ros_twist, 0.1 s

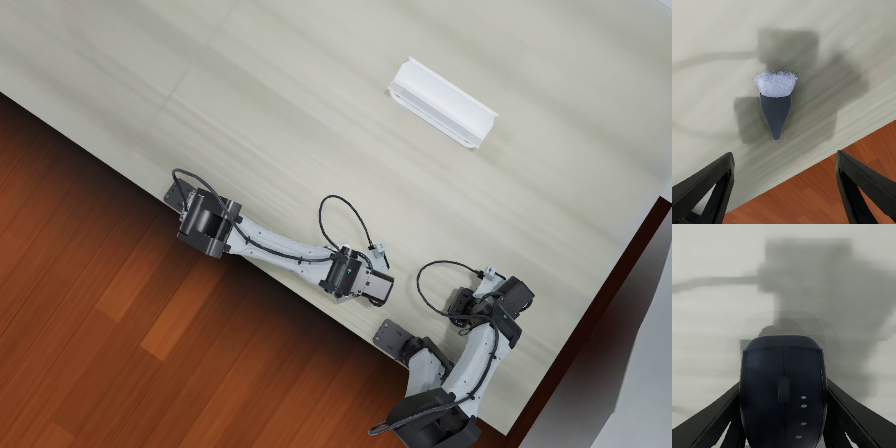R 167 -351 37, 5 -1 -100, 9 -100 2, 51. L 72 -53 95, -1 -4 -100, -59 -81 4, 80. Camera 105 -10 1157, 4 3 -100, 56 -83 0

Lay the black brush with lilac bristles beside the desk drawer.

right_twist: {linear: {x: 0.002, y: -0.004, z: 0.002}, angular: {x: 0.02, y: 0.01, z: -0.02}}
right_gripper: {position: 0.010}
left_twist: {linear: {x: 0.007, y: -0.002, z: 0.003}, angular: {x: -0.03, y: 0.00, z: 0.00}}
left_gripper: {position: 0.080}
